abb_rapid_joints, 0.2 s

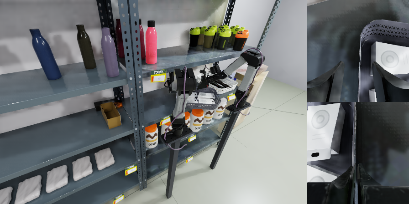R joints 7 88 31 21 -48 -14, 312 -149 57, 44 80 -40, 80 -55 -23, 4. L joints -27 80 31 27 12 -10, 329 97 107, 72 -60 -36, -55 -80 24, 45. Camera -483 745 699, 72 -39 -58, -48 -88 0
T_ROB_R: MoveAbsJ [7.4,88.4,30.5,21.4,-48.0,-13.9], vmax, fine, tool0;
T_ROB_R: g_MoveTo 3.8;
T_ROB_L: MoveAbsJ [-26.8,79.8,31.3,27.2,12.2,-9.9], vmax, fine, tool0;
T_ROB_L: g_MoveTo 44.5;

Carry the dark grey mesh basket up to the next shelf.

T_ROB_R: MoveAbsJ [7.4,88.3,30.4,21.4,-48.0,-14.0], vmax, fine, tool0;
T_ROB_R: g_MoveTo 0.0;
T_ROB_L: MoveAbsJ [-28.0,85.6,33.0,28.6,10.8,-10.1], vmax, fine, tool0;
T_ROB_L: g_MoveTo 43.9;
